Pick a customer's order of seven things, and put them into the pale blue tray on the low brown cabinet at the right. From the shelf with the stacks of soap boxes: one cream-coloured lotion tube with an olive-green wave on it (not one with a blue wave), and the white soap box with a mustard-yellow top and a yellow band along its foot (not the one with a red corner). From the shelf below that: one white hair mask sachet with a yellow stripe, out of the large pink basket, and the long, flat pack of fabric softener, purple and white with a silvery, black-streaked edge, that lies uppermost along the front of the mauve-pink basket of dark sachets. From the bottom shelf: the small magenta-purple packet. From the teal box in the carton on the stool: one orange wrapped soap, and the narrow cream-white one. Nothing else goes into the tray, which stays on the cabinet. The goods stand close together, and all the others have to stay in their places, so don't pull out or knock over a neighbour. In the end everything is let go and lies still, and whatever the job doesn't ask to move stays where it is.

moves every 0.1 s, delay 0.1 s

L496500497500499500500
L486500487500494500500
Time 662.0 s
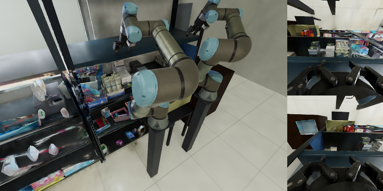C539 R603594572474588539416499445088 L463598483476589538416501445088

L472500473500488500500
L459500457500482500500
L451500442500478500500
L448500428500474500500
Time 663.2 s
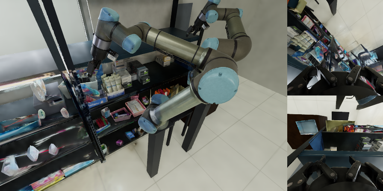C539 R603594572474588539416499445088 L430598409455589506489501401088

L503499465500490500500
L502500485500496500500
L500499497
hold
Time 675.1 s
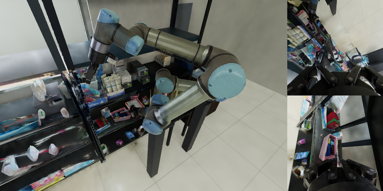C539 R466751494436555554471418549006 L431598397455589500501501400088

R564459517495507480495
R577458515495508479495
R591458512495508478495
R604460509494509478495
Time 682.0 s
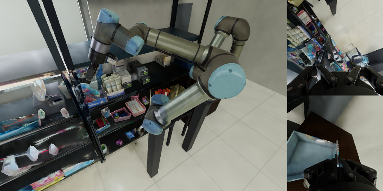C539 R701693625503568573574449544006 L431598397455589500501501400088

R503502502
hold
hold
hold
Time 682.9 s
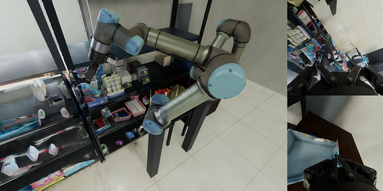C539 R703698626503567574576450542006 L431598397455589500501501400088

R503515499
R503515499
R503515499
R502515499
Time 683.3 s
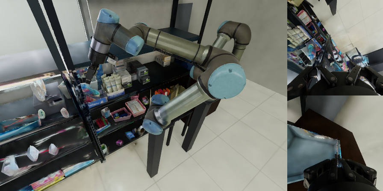C539 R704704625503567574576450542006 L431598397455589500501501400088

R502515499
R501515499
R500514499
R500512500
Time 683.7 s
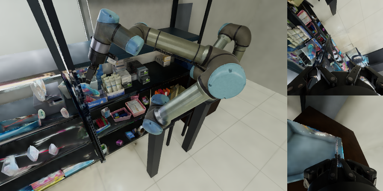C539 R705709625503567574576450542006 L431598397455589500501501400088

R500510501
R500508501
R500507500
R499504500
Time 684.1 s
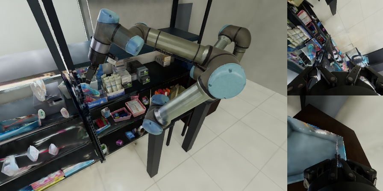C539 R705713625503567574576450542006 L431598397455589500501501400088

R500502500
R500500500500500500519
R500500500500500500519
R500500500500500500519
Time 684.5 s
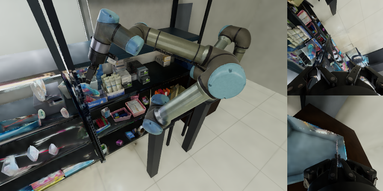C539 R705714625503567574576450542012 L431598397455589500501501400088

R500500500500500500507
hold
hold
hold
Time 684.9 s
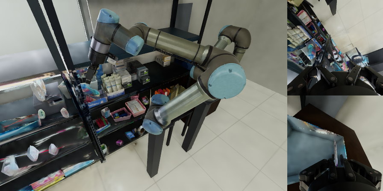C539 R705714625503567574576450542025 L431598397455589500501501400088

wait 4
R499496497
R499491494
R499487491
R500487492
R500487492
R500486493
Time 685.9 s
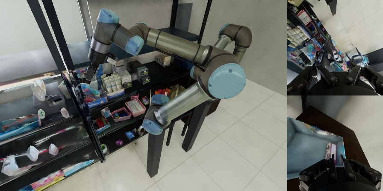C539 R704710622503567574576450542025 L431598397455589500501501400088

R500485494
R500485496
R500485497
R500484497
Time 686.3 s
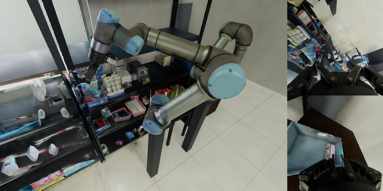C539 R704705620503567574576450542025 L431598397455589500501501400088

R500484496500500500513
R500484496500500500513
R500485497500500500512
R500484497
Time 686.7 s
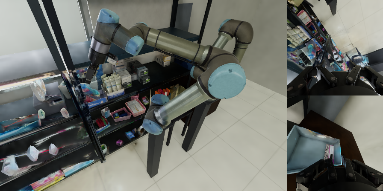C539 R705699619503567574576450542038 L431598397455589500501501400088

R500490498
R500495499
hold
hold
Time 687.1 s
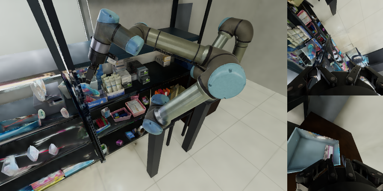C539 R705696618503567574576450542038 L431598397455589500501501400088

R489501499498498498500
R461505494492491494500
R423510484484480488500
R391514466477469482500
R376517443473461477500
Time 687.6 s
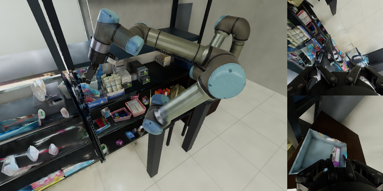C539 R687699614499576565563450559038 L431598397455589500501501400088

R377518419471455474500
R393517403472453474500
R416514400475455476500
R443510412480462481500
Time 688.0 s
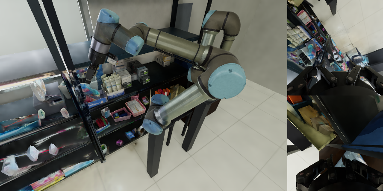C539 R646705585498594533505467594038 L431598397455589500501501400088

R469506441487475488500
R488502473494488494500
R497501493499497498500
hold
